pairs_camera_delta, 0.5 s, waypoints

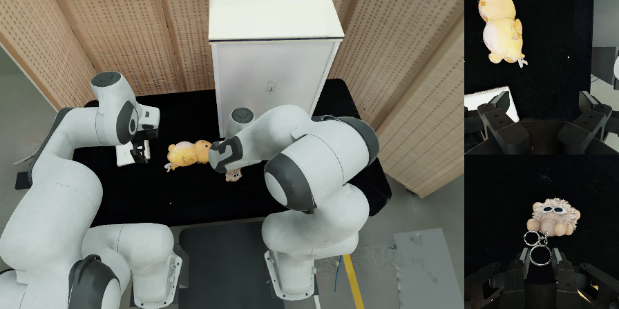R 3 18 1139, -9 43 90, -82 48 -31, 28. L -296 -17 936, 2 51 86, 5 86 -51, 85. Camera 1100, -2 -49 -87

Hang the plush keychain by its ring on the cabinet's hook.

R: position x=+34 y=-33 z=-63 rotation rx=+8.0 ry=-2.4 rz=+0.7 grip=-28
